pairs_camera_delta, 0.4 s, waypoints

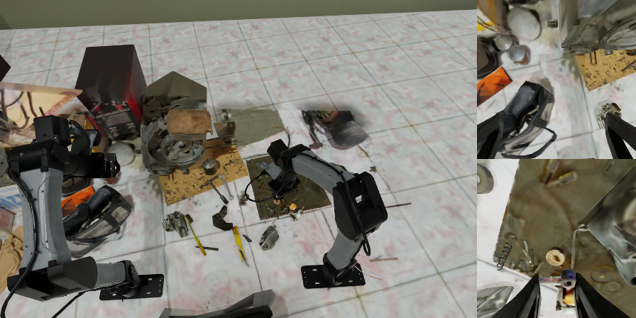R 151 133 957, -9 59 80, 79 -46 42, 34. L -406 27 756, 1 12 99, 100 -3 -1, 98. Camera 929, -2 -57 -82

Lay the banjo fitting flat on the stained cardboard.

R: position x=-53 y=-43 z=+28 rotation rx=+0.5 ry=+7.5 rz=+31.1 grip=-34 | L: position x=+0 y=+0 z=+0
